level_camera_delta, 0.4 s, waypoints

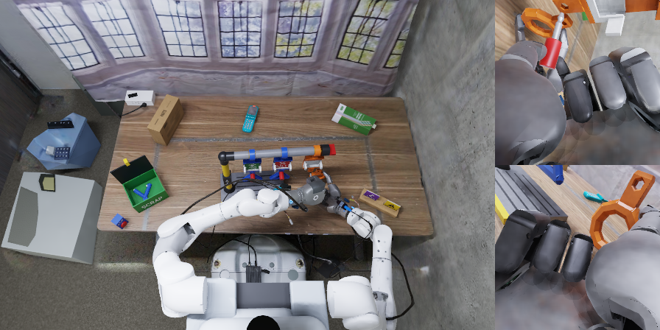R 278 1282 546, -57 -32 76, 49 -87 0, 68, tips -62 -120 240, -62 -205 240, -21 -141 139, -5 -146 136, 10 -155 126. L 240 1206 477, 15 63 76, 97 -25 2, 15, tips -42 151 224, -44 176 225, -19 148 133, 3 148 132, 18 157 122. Camera 1387, -2 90 43, 100 2 0

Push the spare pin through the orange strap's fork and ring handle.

R473502499497498508457t500500500i500500500 L500499501500500500485t500500500i500500500
